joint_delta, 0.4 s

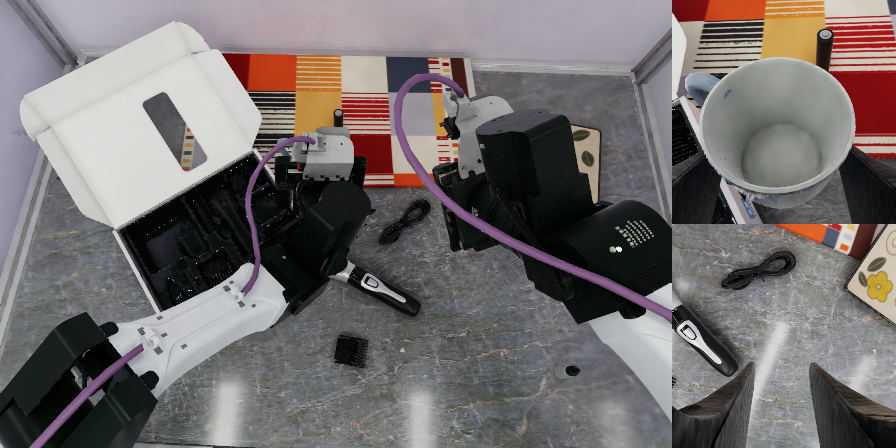R joints 28 89 88 -50 7 3, 349 -139 225, 60 18 -78, 36 -93 6, 36. L joints -43 111 68 20 -47 -12, 450 55 127, 96 12 -27, 9 -99 -10, 71. Camera 129 8 757, 35 2 -94, 4 -100 0

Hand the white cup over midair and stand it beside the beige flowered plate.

R515585636414431434499 L543405404589732572459
